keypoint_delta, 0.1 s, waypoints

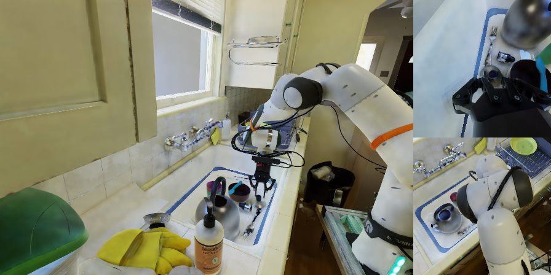R 281 589 837, -19 75 -64, -95 3 32, 36. Camera 636, 1 33 94, 100 -3 0

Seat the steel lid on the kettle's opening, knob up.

R498504498491504505500500503
